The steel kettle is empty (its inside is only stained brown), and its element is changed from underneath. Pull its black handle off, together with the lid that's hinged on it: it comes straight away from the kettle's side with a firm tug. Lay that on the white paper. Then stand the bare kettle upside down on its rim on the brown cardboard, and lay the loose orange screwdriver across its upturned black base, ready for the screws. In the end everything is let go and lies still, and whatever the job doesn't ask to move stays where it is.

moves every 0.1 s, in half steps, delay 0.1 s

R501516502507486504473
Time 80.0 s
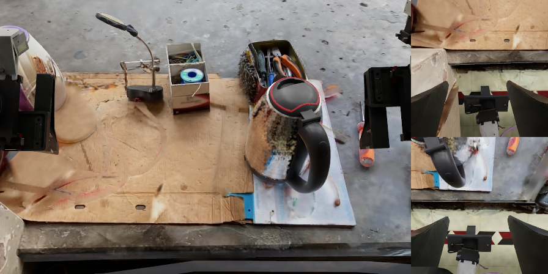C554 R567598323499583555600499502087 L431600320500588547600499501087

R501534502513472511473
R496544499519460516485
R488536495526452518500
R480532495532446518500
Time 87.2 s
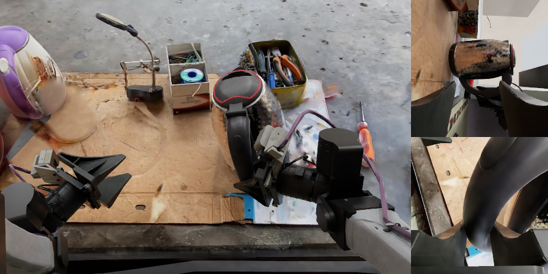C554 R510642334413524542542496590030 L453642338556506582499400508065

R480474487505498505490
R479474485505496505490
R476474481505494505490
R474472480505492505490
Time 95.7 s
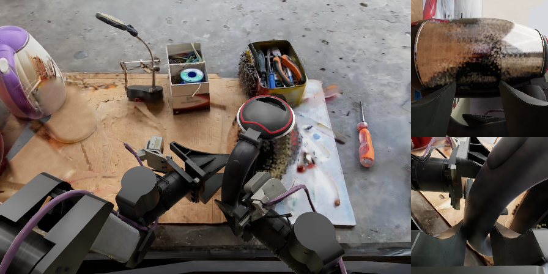C554 R505644325430499572572495570030 L506642338573506568502400506065

R482502472493496504490 L505508511
R476498463495496503490 L501508512
R468496457495494505490 L498506517
R462492452497490505490 L497504519
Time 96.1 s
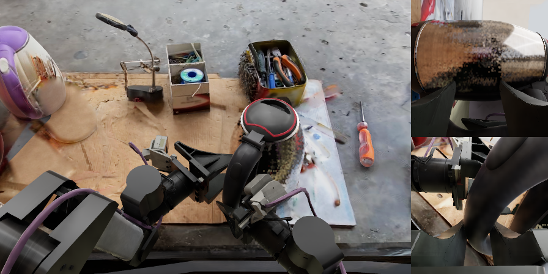C554 R505644324434501575575496566029 L508643338574507567502400508065

R458488451498486507490 L494502522502492501500
R456486452498482507490 L492502523502490501500
R460488459498480507490 L492502523502490501500
R466492466495484505490 L493506514
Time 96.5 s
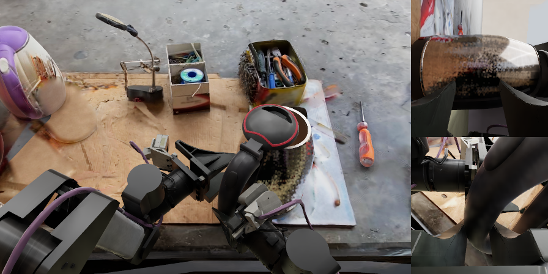C554 R501642318431499572572495569029 L508643339573506568502400507065

R482500480493494504490 L496508507
R485502481492496502490 L497504503
R487502483492500502490
R490502486492502502490
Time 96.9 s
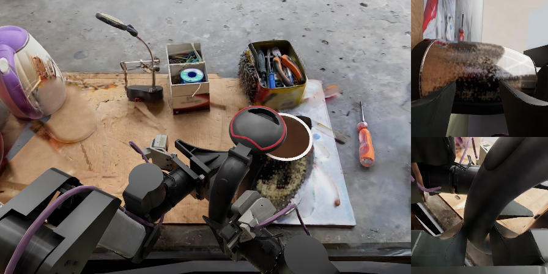C554 R498641316429499570570495571028 L508644340572507569502400508065

R494502493493502504490
R498504499492504502490
R498508499492502502490
R496506499492502502490
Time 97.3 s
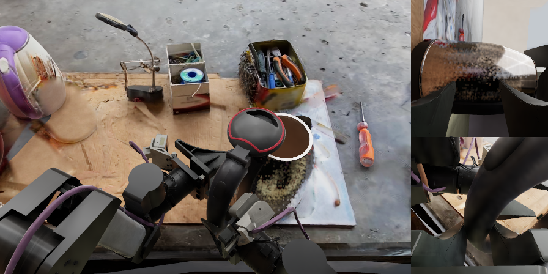C554 R498641314429499570570495571028 L508644340572507569503400507065

R496506499493500504490
R496504499493500504490
R496504499495500503490
R496504501
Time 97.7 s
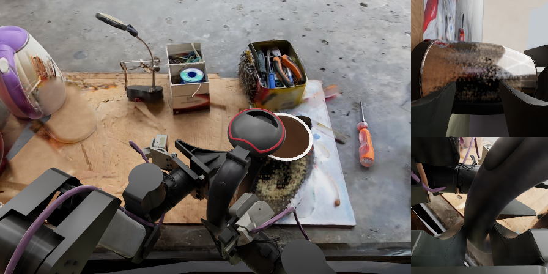C554 R498641314429499571571496571028 L508644340572507569503400507065

R498504501
hold
R498494501
R498494501
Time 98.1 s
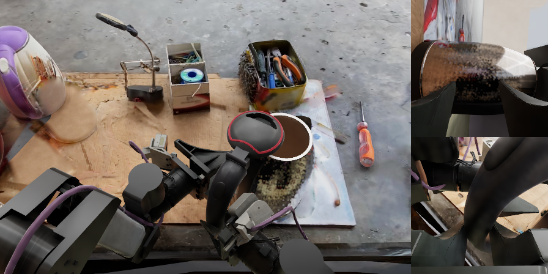C554 R497642314429501571571498571028 L508644340572507569503400507065

R501496502
R500496500
hold
hold
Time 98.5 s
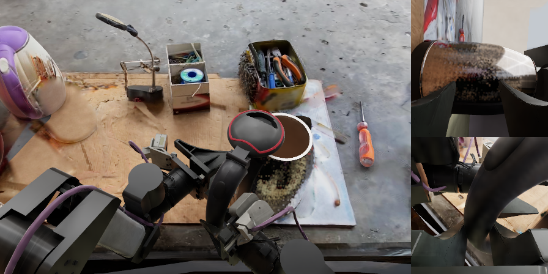C554 R497642314429500571571498571028 L508644340572507569503400507065

hold
R508474492491502490490 L487484497506506513486
R518450483481504484490 L474470495512512528486
R536398486487512491490 L473438493522518536476
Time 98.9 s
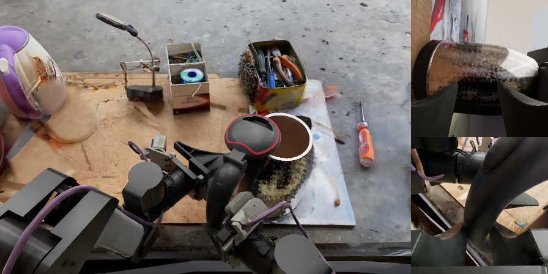C554 R500645312430517570571499571028 L505647341571517568511401513051

R548372502493518496490 L483406490536526536483
R564400508488524495490 L497406490538528535491
R575428509486526493490 L501420489536528534500
R571448510488526495490 L503434489532524529500
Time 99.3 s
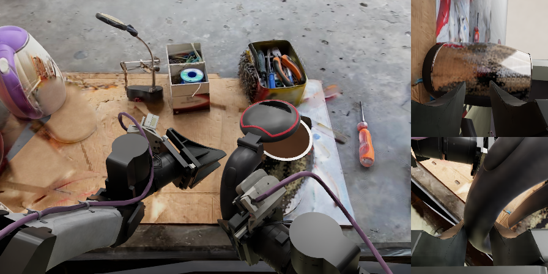C554 R507631310437526573576500565028 L502638340573524563528404504035

R574458507486526495490 L504434491531524529500
R580466506483526492490 L502432491529522532500
R565472503486522495490 L503432495530520525500
R563478504484520494490 L505428497532520529500
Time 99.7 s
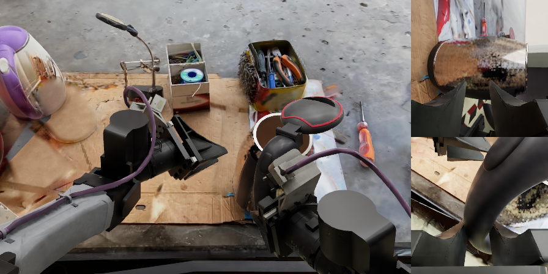C554 R521626311452539579586500552028 L502632340575533558544411493035

R570488500477520492490 L507432496530522533500
R554488502484514494490 L507442496528518526500
R552494507484514494490 L512434497534520526500
R561504504477514492490 L514440492530522533500
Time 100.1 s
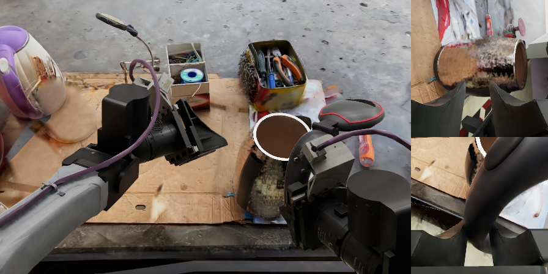C554 R533624311465549580592502539028 L502626340574540554557420482035

R549504506482512494490 L515446494525518524500
R550502507482510494490 L516444500530518527500
R559504505476514494490 L514456496525518533500
R549500506482510494490 L516462498522516527500
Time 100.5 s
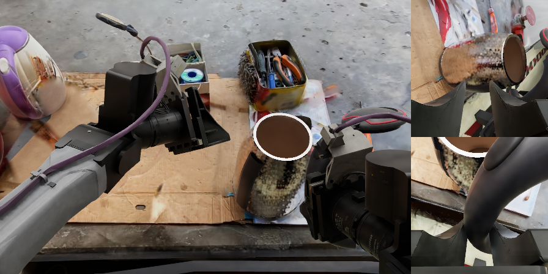C554 R543627312476561575596504527028 L503620339572547551566431470035

R552500509482510494490 L516464504524516529500
R563506504476512496490 L515476502519516534500
R555500506482512496490 L515482502518514528500
R559500503482510494490 L518480504520516530500
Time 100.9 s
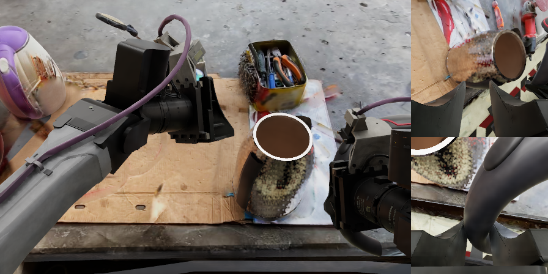C554 R554628313487572568599504515028 L505614339569553550573445459035

R566500499476512494490 L517484502519516534500
R561500502480510495490 L519488501517514531500
R564502499480510493490 L519488503519514532500
R566502493478512494490 L519492501519514532500
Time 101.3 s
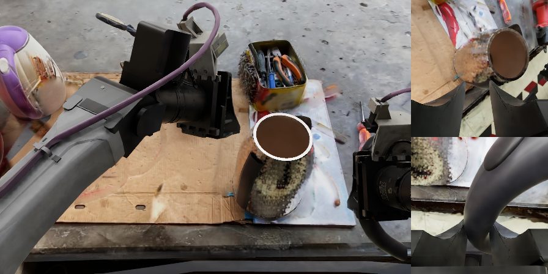C554 R564629313494581559600503505028 L507612339564560549577460450035

R569500494478512494490 L519492503518514530500
R547502496486506493490 L521492503519516534500
R524500496493500496490 L523492502521516540500
R509498494 L528494503522518544500
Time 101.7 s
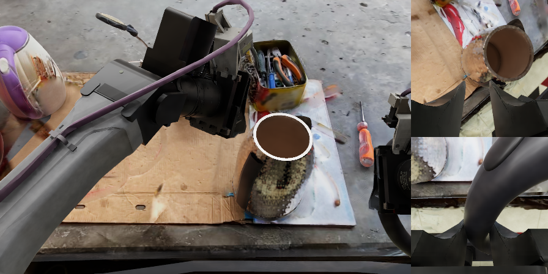C554 R573630313500586550600501498028 L510611339557566549577476441035

R507498494 L526498505525520547500
R507500494 L523502508524518545500
R507500494 L519506507522516542500
R503500497 L514506507519512534500
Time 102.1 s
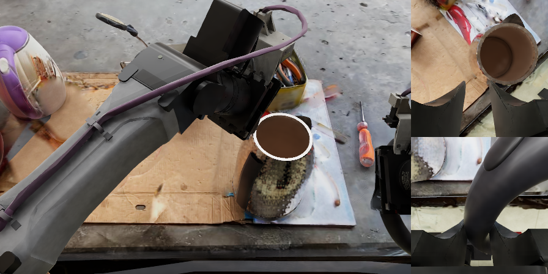C554 R574629312500587550600500499028 L516612339546574550572502431035

L512506505517512533500
L511506501515512531500
L515506500515512531500
L515506500513510526500
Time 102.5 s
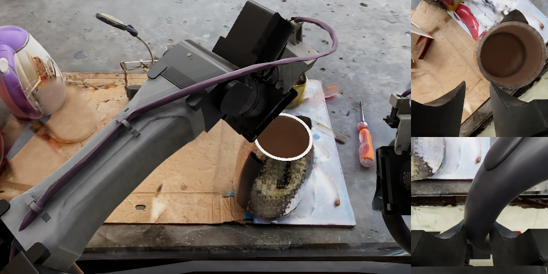C554 R574629312500587549600500499028 L517613340539576552567516427035

L508504500509506516500
L501502498505502509500
L501498496502500506500
L502500493
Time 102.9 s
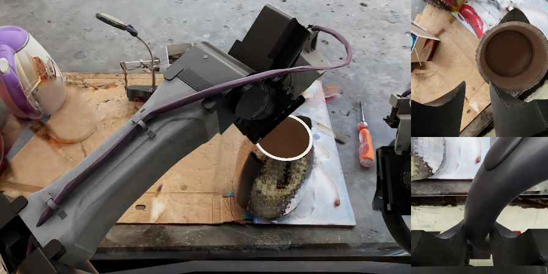C554 R574629312500587549600500499028 L518614340535576555563524426035

L504500493
L507502494
L505502495
hold
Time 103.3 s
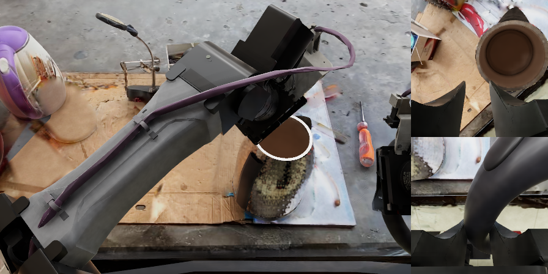C554 R574629312500587549600500499028 L518613340534577555563525426035

hold
hold
L507516512
L515530527500498500500
L522542536
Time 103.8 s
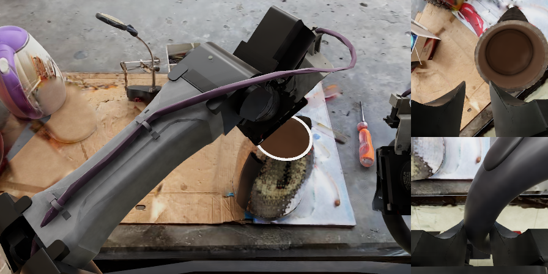C554 R574629312500587549600500499028 L519615340533577555563525426035

L521546540
L518540537
L516538535
L512540538
